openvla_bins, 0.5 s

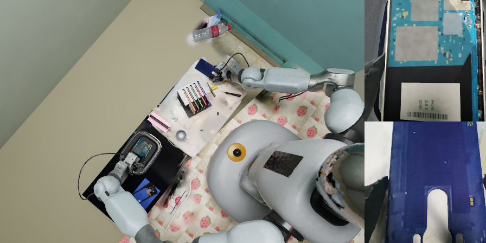R 172 -294 1314, -55 -27 79, 55 -83 9, 74. L -236 177 1205, 26 -34 90, 85 52 -6, 77. Camera 1286, 0 -10 -99

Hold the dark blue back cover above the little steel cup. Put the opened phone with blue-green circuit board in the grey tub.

128 128 128 128 128 128 92 131 125 132 128 129 136 102
